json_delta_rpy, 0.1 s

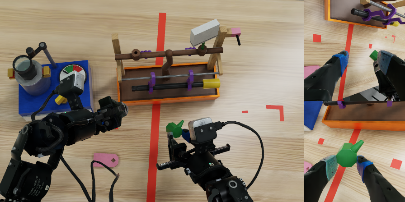R 264 -58 93, 70 46 -55, 36 -89 -28, 25. L 287 73 154, 48 -50 -72, 16 -76 63, 43. Camera 54 -15 910, 33 2 -94, 6 -100 0

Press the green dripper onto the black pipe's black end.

{"right": {"position": {"x": -0.7, "y": 0.4, "z": 2.9}, "rotation": {"roll": 3.0, "pitch": -2.7, "yaw": -1.6}, "grip": 0.00}, "left": {"position": {"x": -0.8, "y": -5.1, "z": 1.1}, "rotation": {"roll": -3.4, "pitch": 2.4, "yaw": 0.3}}}
